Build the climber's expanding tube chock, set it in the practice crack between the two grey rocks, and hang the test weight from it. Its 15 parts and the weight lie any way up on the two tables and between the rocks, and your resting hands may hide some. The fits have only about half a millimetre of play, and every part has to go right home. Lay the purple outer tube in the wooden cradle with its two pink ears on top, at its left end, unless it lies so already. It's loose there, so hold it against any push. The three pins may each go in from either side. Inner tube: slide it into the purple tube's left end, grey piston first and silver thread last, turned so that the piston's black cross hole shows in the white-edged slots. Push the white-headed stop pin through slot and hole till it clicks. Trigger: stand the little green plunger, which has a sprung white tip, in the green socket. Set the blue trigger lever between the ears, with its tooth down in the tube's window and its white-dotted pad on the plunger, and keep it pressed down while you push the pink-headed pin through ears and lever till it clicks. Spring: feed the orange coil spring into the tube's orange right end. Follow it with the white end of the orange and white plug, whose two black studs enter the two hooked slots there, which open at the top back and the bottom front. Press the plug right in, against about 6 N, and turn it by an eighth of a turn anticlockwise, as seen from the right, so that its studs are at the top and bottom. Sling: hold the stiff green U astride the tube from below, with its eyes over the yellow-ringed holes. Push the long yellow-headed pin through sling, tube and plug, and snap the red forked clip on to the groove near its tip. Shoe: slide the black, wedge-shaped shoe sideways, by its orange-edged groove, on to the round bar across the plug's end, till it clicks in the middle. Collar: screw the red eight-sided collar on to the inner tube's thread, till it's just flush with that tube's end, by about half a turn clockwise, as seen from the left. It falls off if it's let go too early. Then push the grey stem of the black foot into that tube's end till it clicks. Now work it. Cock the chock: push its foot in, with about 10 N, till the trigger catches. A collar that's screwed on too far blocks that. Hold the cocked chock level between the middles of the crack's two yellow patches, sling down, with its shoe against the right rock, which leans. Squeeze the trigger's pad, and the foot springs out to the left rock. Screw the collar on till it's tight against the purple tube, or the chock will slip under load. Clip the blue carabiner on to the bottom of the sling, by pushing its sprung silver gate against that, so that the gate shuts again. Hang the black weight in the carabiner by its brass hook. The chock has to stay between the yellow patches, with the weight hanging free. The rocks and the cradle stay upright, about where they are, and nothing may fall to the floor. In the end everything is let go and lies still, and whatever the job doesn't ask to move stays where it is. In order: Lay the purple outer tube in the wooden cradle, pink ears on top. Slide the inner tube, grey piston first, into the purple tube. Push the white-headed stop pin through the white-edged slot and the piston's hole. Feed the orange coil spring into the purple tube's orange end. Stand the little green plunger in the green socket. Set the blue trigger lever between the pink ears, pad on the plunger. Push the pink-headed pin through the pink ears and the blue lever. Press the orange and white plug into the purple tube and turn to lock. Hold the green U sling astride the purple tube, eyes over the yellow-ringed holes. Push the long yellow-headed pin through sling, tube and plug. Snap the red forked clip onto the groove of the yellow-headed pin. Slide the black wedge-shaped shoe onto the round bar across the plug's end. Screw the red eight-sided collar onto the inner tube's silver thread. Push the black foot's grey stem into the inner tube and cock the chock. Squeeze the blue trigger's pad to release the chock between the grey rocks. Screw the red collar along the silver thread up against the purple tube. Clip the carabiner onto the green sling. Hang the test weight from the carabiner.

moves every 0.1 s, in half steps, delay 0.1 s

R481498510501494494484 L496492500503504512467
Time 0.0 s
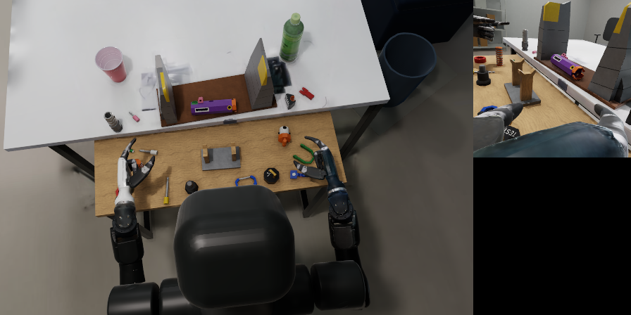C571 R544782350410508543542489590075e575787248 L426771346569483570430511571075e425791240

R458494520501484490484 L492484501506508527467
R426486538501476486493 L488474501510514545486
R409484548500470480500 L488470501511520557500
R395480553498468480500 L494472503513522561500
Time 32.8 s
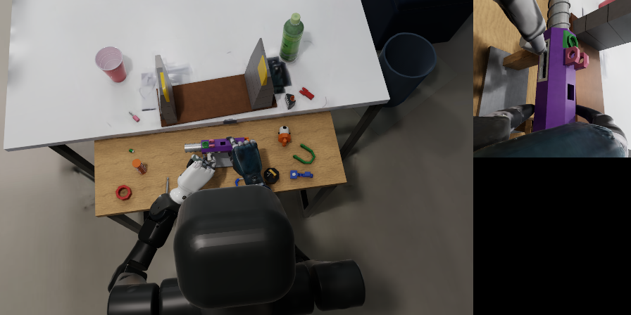C571 R488790357439556556491425566040e540791260 L475789347523540588578438508014e419788253

R494498497
R496498498
R496498498
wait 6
R501502494 L499498508502500498490
R505504490500502498490 L500494518
R505504490 L499496516
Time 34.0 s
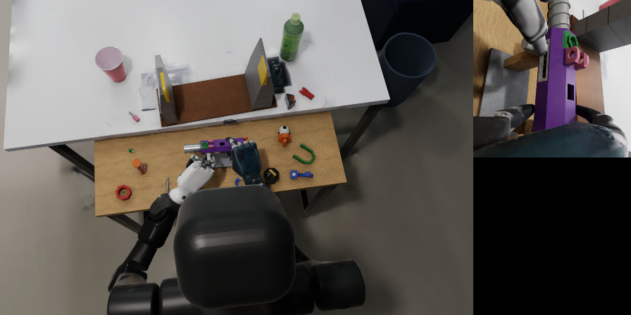C571 R488790357439556556491425566040e540791259 L475788347524540589577437508014e419788253

R501504492 L495496514
R497504494 L489498511
R497504494 L487500509
R497504494 L493502509
R497504494 L499502510
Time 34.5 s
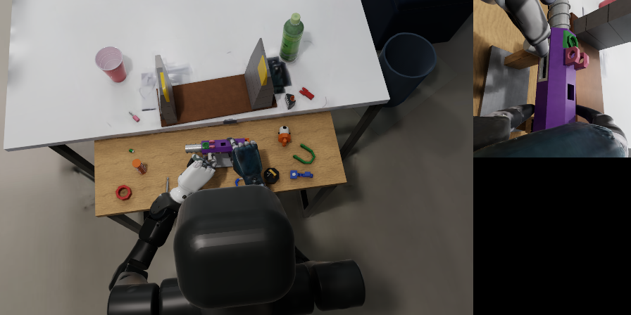C571 R489790356440556557491425565040e540791259 L476788348525539589577437507014e420788254

R499504494 L499500510
R498504496 L499500510
R497504494 L493500511
R497504494 L489498511498496502490
R497504494 L491500509e508502501
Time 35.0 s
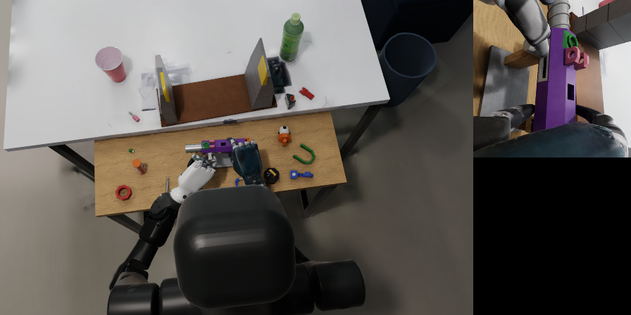C571 R489790357440556557491425565040e540791259 L476788348524539589577437507014e420788254

R497504494 L493500509500496500490e512504499
R496504498 L492502503
R496502502 L492502497
R496502504 L492502495
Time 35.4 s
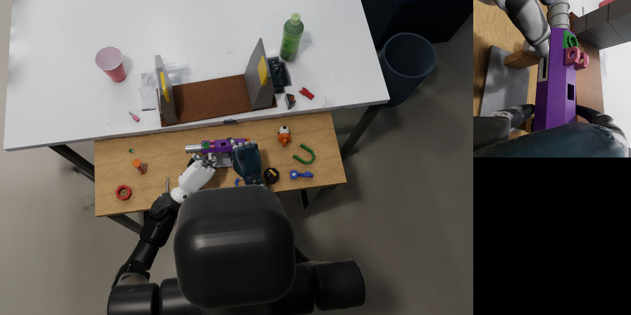C571 R489790356440556557491425565040e540791259 L476788348524540589577437507014e421789253

R496502504 L494502497
R500502504
R502502504
R502502504
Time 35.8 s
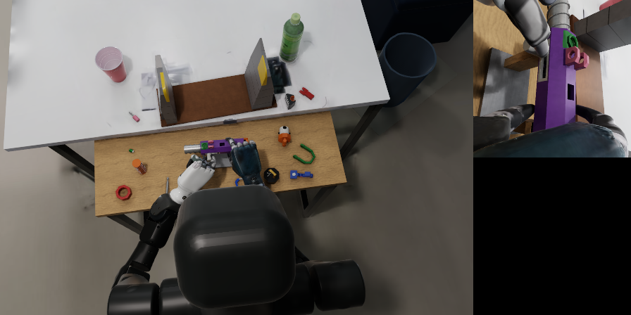C571 R488790356439557556490425565040e539791259 L475788348523539589577437508014e421789252

R502502504
R504502504
R504502502
R504502502
R504502502
R504502502
R504502502
R504502502
R504502500
R504500500
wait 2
R504500500500500500518 L500500500498500502518
R504502500500500500518 L500498500498500502518
R502500500500500500514 L502498500500502500509
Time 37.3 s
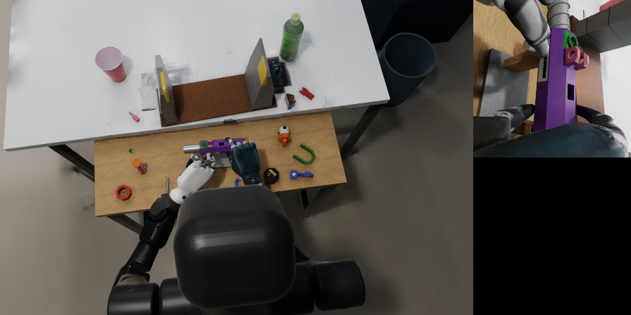C571 R488790357439557555490425566043e539791259 L474789348522540589577437509017e421789252

R500494502502500502505 L500496500
R500494502 L500496502
R502496502 L500496502
R502496502
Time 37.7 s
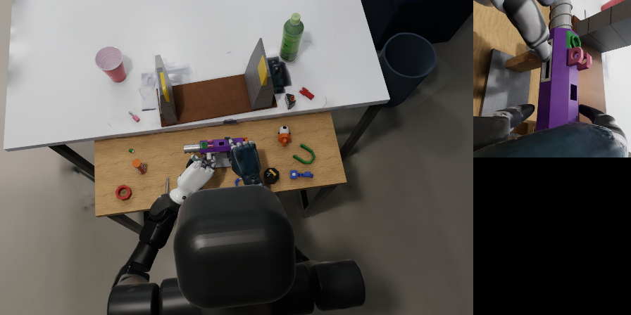C571 R487790356439557555490426566048e539791259 L474789348522541589578438509021e421789252

L502496502
L502492504
L502494502
hold
hold
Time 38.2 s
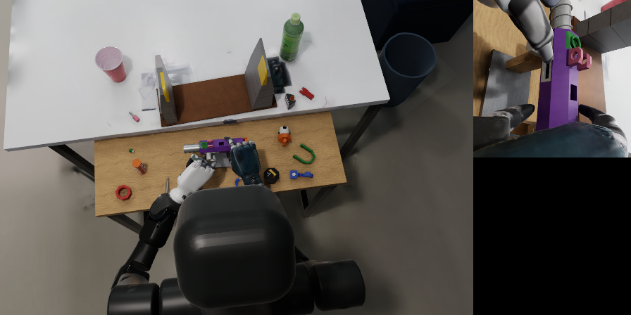C571 R487790356439557555490426566048e540791259 L475789348522540589577437509021e421789252

hold
R511478491 L489480489498496498519
R524460480 L478462476498494498519
R536440457503494512500 L452444480493486491511
R540436439504488522500 L426438493487478485505
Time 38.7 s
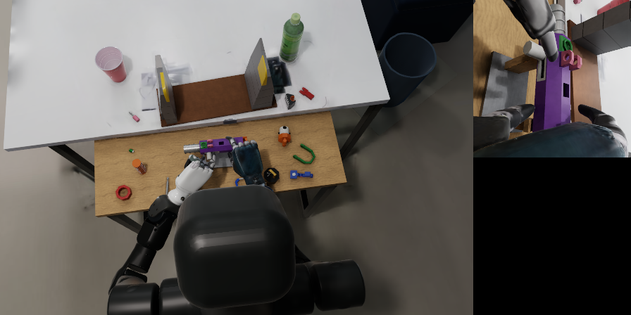C571 R489784354436555554491425566048e542791257 L472783346521542588576436512036e419789250

R541450429502484526500 L417438503484474482500
R539466427499482528500 L417446503480474482500
R517488447498486524500 L420454499473478484500
R497502468494492518500 L418460495471478483500e441474505
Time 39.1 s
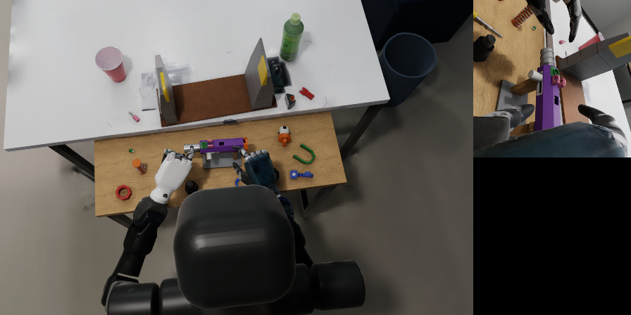C571 R494773341420539545499423564048e549792249 L457773346513554583563431535037e414787247

R493506485495496508500 L423476489465480487500e427462507
R497502494 L427490485459484490500
L435504484456488494500
L437514484456490496500e426446521
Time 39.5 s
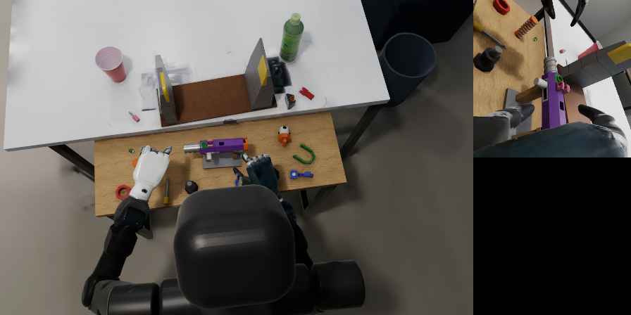C571 R494774338417536543501424565048e550791246 L443771344510575565549439563037e402781248

L439526488454490496500e423438525
L434534494454490500500
L438542502454490498500
L437546506454490496500
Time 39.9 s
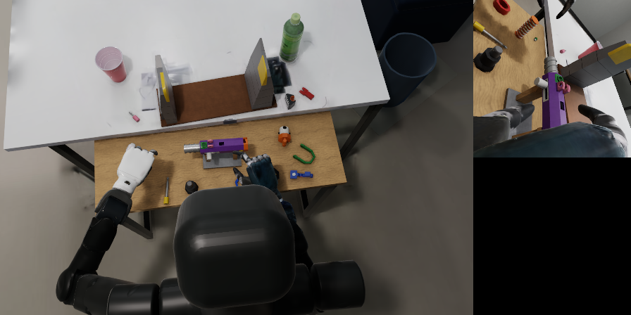C571 R494774338417536543501424565048e550791246 L432778341511593536542463583037e390771252

L436548514455488492500e458446538
L434550522457486490500e462444543
L433554528461488490500
L441558531467488489500
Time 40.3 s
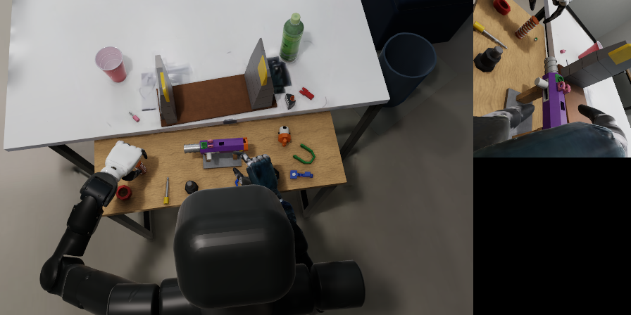C571 R494774338417536543501424565048e550791246 L421789343517598505535489593037e384763259

L464554523477490490500
L485550515487494493500e498488522
L499530508494498495500e495488512
L496512504
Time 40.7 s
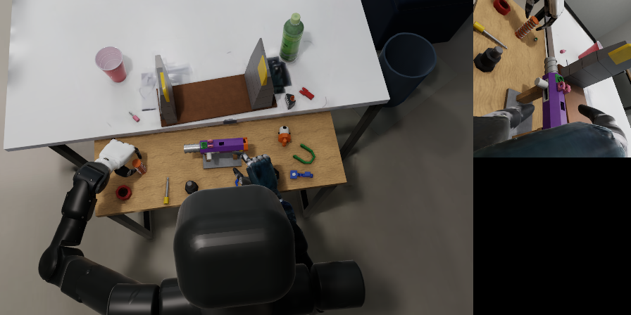C571 R494774338417536543501424565048e550791246 L415800346524597491530501595037e383760264

L496498504
L498496504
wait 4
L500510500
L500518498
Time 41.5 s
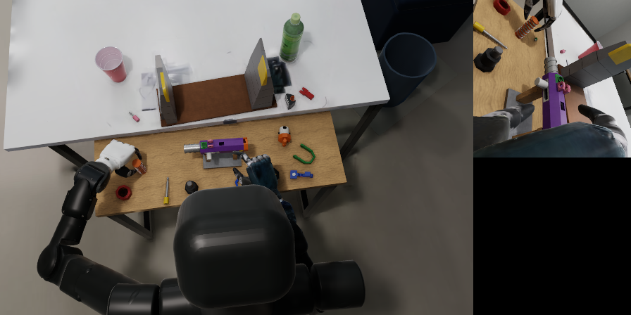C571 R494774338417536543501424565048e550791246 L415801347523597491530502595037e383759265

L501520494
L503516494e492488499
L503518494e490486501
L499518494
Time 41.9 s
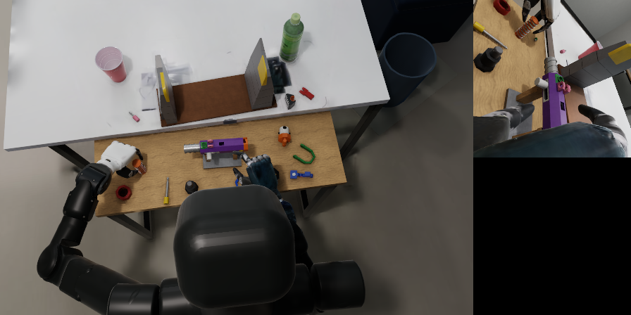C571 R494774338417536543501424565048e550791246 L415804346524597491530501596037e383759265

L498514500
L502516498
L500512498
L502506496e496492504
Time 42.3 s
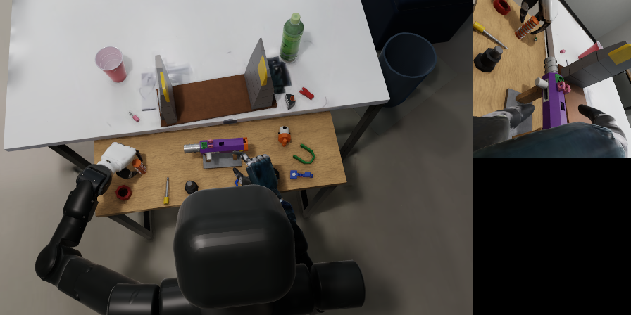C571 R494774338417536543501424565048e550791246 L414805346524597492529501596037e382758265

L500504498e494490503
hold
hold
hold
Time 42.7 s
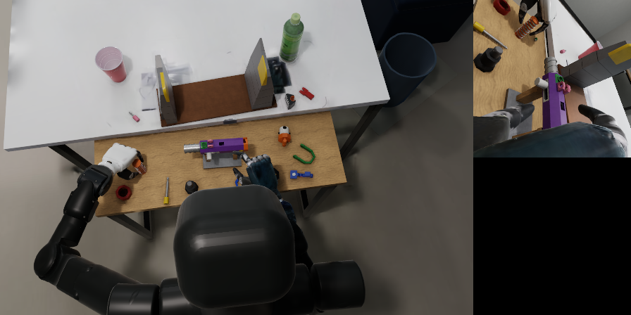C571 R494774338417536543501424565048e550791246 L415806346524597491530502596037e382757265

L502502500500500500460
L502500500500500500460
L500500500500500500476
L500500500500500500476
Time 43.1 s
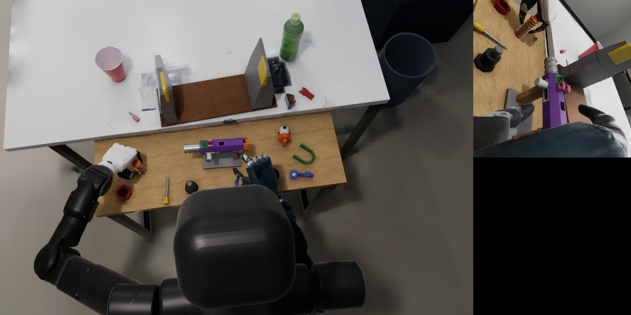C571 R494774338417536543501424565048e550791246 L415806346524597491529502596027e381757265

L502500500500500500476
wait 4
L501476494499498494490
L501450488499496488490
L508428477500496474490
L517420467499494464490
L528430460498492460490
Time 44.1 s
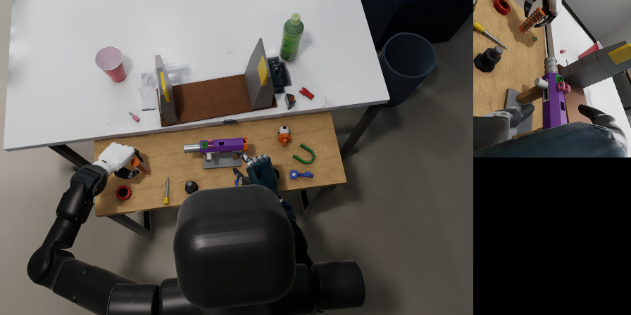C571 R494774338417536543501424565048e550791246 L418796343538592491527498596027e379755262

L536438461496492457490e484492458
L545446468496490453490e493504465
L550448476496488453490
L556452483494486451490
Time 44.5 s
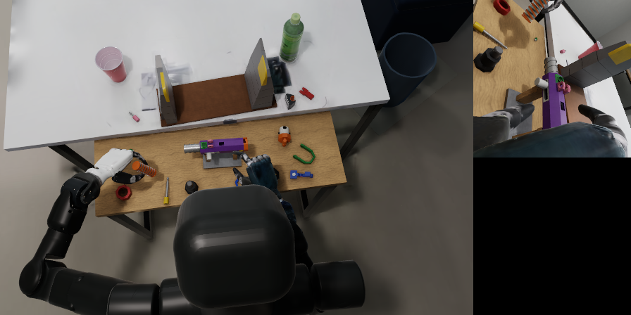C571 R494774338417536543501424565048e550791246 L426783337566575492519494598027e377754255

L563456488494486451490
L567462494492484451490
L568466498491482449490
L572474505488480451490
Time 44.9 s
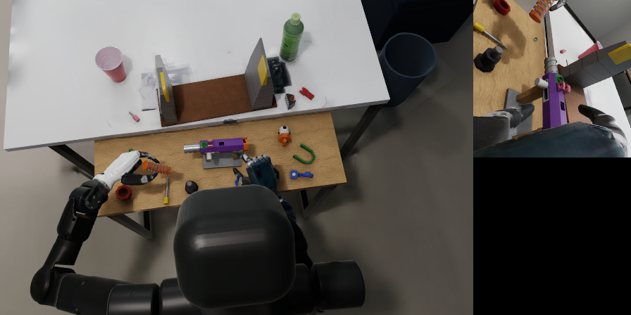C571 R494774338417536543501424565048e550791246 L437774336588548497505496600027e382762251

L576482507488480453490
L587490510486482453490
L593496510484482454490
L599502511484484460490
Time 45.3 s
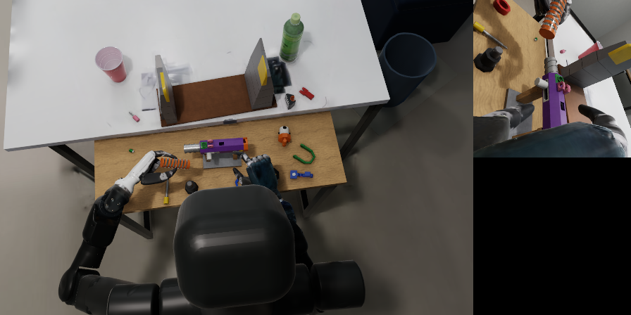C571 R494774338417536543501424565048e550791246 L451772338598518509490506599027e392773252

L604504509485486465490
L604512501484494476490
L610506500488496479490
L597502495491498483490
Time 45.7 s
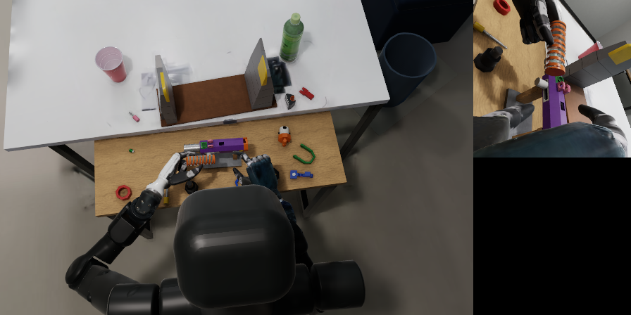C571 R494774338417536543501424565048e550791246 L470774340598495520481522596027e396774259

L577500491493502487490
L539498495497502494490e509496529
L512496501e498492518
L500496502
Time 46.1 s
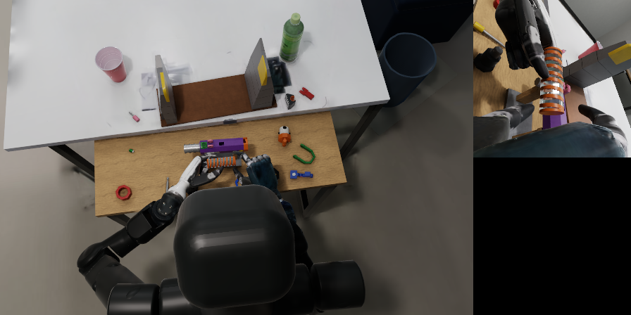C571 R494774338417536543501424565048e550791246 L483775339597489520483528595027e401776266

L498496502
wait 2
R492504503500502500493
R487506507500502500493
R483506509
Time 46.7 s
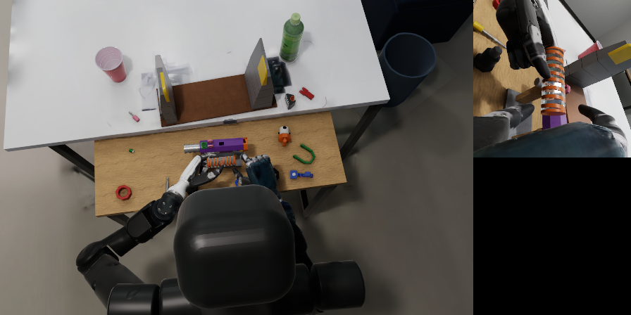C571 R493774338417536543501424565048e550791246 L483775339597489520483527595027e400775267

R491502507
R491500507502500498500
R489502509
R487504509
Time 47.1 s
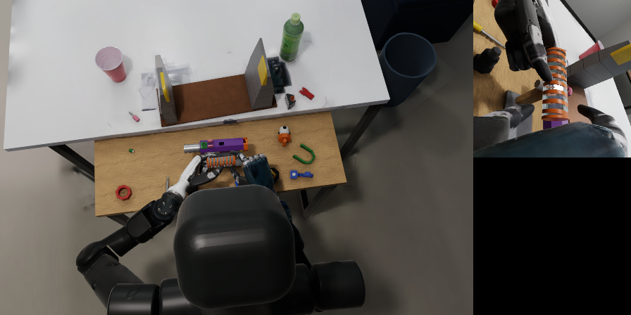C571 R491775339417536543501424565047e548791247 L483775339597489520483527595027e400775267

R487502507502502500500
R491500505
R496500504e503500506
Re507500507
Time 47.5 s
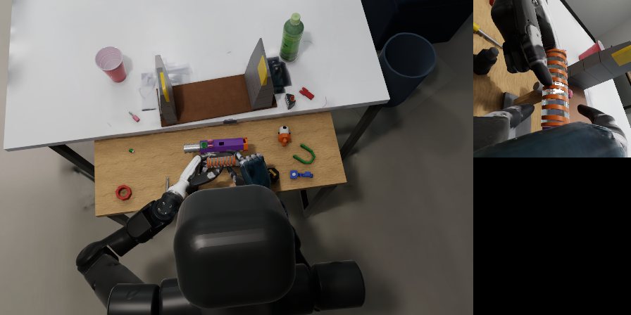C571 R489776340417535544502424565047e546792248 L483775339597489520483527595027e400775267

hold
hold
hold
R502500502500500500460
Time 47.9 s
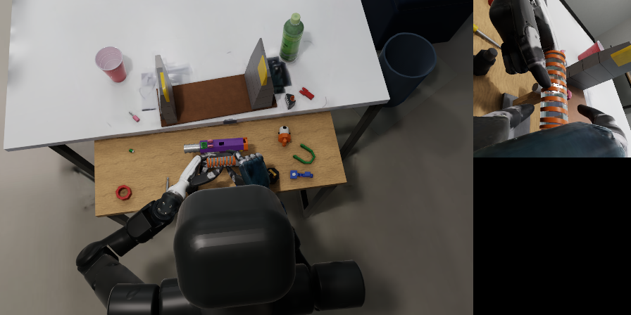C571 R489776340417535544502424564047e547792248 L483775339597489520483527595027e400775267

R502500500500500500460
R502500500500500500480
R502500500500500500480
R500500500500500500480
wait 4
L500500500500500500518
L500500500500500500518
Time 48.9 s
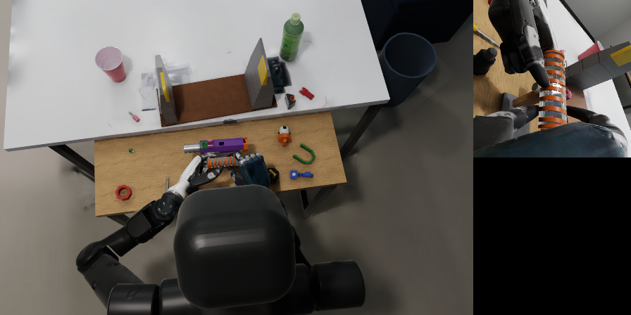C571 R489776340417535544502424564024e547792248 L483775339597489520484527595027e400775267

L500500500500500500510
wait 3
L498500502
L498498502
hold
Le489488511
Le489488511
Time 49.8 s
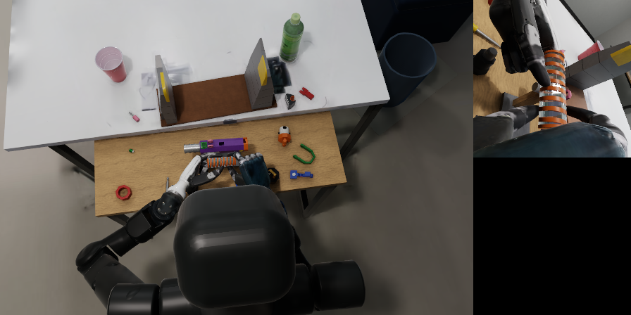C571 R489776340417535544502424564024e547792248 L483774339597489520483527595034e400775267

hold
hold
hold
R528506503498500498490 L474504494502502504500
R556510505 L451508488503504508500
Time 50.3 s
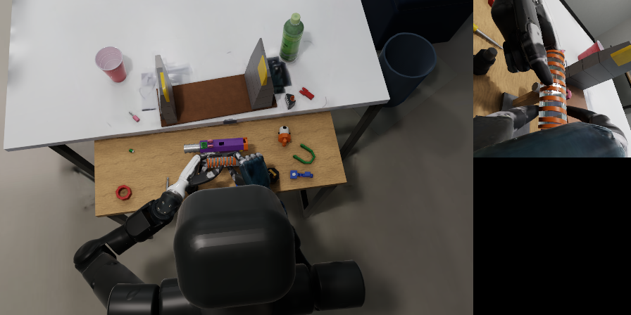C571 R489776340417535544502424565024e548791248 L482774339597489520484527595034e398772268

R595514513495502493490 L423510485510510527500
R615514512491502491490 L411510482514516539500e403396503
R627508516493504489490 L413506486518520548500e408380516
R625506515493502487490 L421506491519522554500
